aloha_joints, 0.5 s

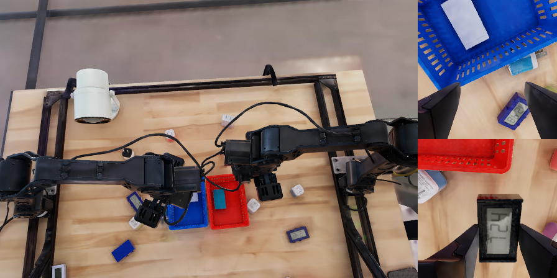R joints -8 96 69 -65 0 -13, 41 -182 95, 0 -2 -100, 100 8 0, 33. L joints 0 115 92 -69 0 25, -3 92 91, -1 2 -100, -90 43 2, 56. Camera -152 -25 942, 33 -2 -94, -8 -100 0
[-0.003, 2.003, 1.600, -1.204, 0.006, 0.442, 0.70, -0.140, 1.672, 1.201, -1.132, 0.000, -0.226, 0.41]

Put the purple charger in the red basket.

[-0.016, 1.765, 1.257, -1.099, 0.003, 0.756, 0.70, -0.038, 1.920, 1.482, -1.166, -0.002, -0.094, 0.00]
